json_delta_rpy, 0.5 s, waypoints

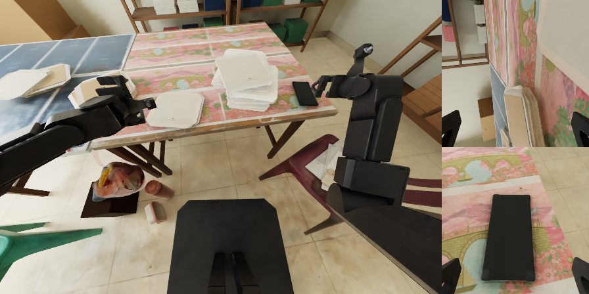R 635 -385 99, 82 -5 -56, -6 -100 0, 99. L 579 322 121, 92 8 -37, -37 -5 -93, 99. Base. Camera 218 24 405, 48 0 -88, -2 -100 -1

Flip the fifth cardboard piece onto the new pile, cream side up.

{"right": {"position": {"x": 0.0, "y": 0.0, "z": -0.1}, "rotation": {"roll": 0.0, "pitch": 0.1, "yaw": 0.1}, "grip": 1.00}, "left": {"position": {"x": 112.9, "y": 152.3, "z": -2.2}, "rotation": {"roll": 0.1, "pitch": 3.0, "yaw": 19.3}, "grip": 1.00}}
